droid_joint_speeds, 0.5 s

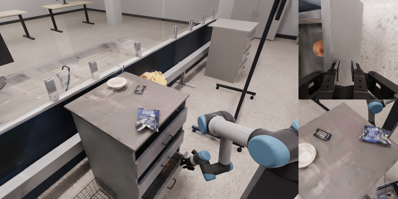R joints -217 29 74 -218 -72 57, 502 -122 213, 50 0 -86, -86 1 -50, 21. Camera 204 724 1511, 49 -65 -59, -81 -59 -2

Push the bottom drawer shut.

[0.08, -0.02, -0.12, 0.12, -0.04, 0.07, 0.75]
